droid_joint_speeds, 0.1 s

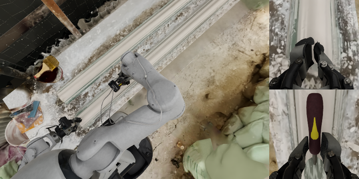R joints -53 17 24 -99 -91 -51 -33, 211 -476 52, -1 41 -91, 100 1 -1, 23. L joints 75 -64 -36 -115 67 -32 -41, 209 -96 43, 1 -82 -57, -100 -1 0, 0. Camera 31 -435 859, 11 -9 -99, -67 -75 0

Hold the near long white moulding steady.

[-0.71, 0.01, 0.47, 0.41, -0.25, 0.22, -0.59, 1.00, 0.00, 0.00, 0.00, 0.00, 0.00, 0.00, 0.00, 1.00]
